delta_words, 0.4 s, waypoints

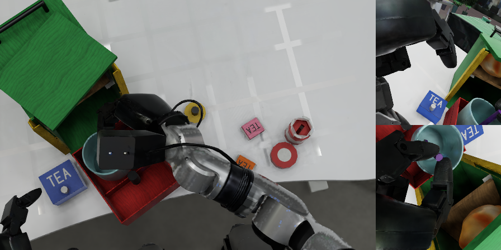R -128 808 159, -58 67 -46, -58 6 81, 8, tips -7 80 126, -3 96 125, -47 46 60. L -200 770 37, 39 74 56, 49 35 -80, 88, tips -6 -31 128, -7 -136 135, -43 -44 60. Camera 951, 0 97 24, 100 0 0

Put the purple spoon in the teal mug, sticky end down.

R left 8 down 20 near 2 tipaway 2 ccw 2 tipleft 2 open 19t500500500i500501500m500500500 L right 0 open 6t500499500i500501500
